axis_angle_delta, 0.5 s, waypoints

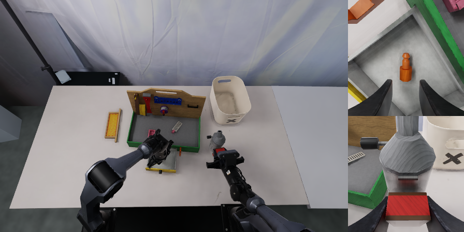R 269 -234 137, 86 13 -50, 14 -99 -1, 40. L 268 39 48, 0 -1 -100, 74 -67 0, 33. Camera -7 -1 988, 48 -3 -88, -2 -100 2

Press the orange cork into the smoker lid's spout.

right position: 0.0 0.0 0.0; rotation: 0.41 -0.91 0.08 0.1; gripper: 0.0
left position: -0.1 -0.1 -2.8; rotation: 0.49 0.86 -0.15 0.1; gripper: 3.4
